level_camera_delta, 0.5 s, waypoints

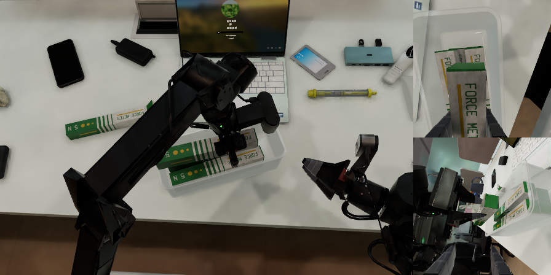R 149 671 269, -82 8 57, 18 98 11, 37. L 2 701 343, 18 98 2, 20 -1 -98, 32. Camera 850, -6 89 45, 100 7 0

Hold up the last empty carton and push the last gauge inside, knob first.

R526502495501500495501 L511506510500494502495
